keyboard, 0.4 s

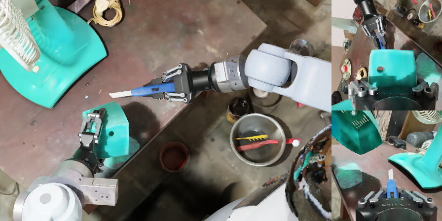R -46 1152 460, -89 46 1, -14 -28 95, 21. L -131 1072 344, 19 67 72, -2 73 -68, 91. Camera 1218, 0 94 34, 100 0 0

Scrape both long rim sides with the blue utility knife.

R> r7 s17 i9 q14 l2 x21 L> x41
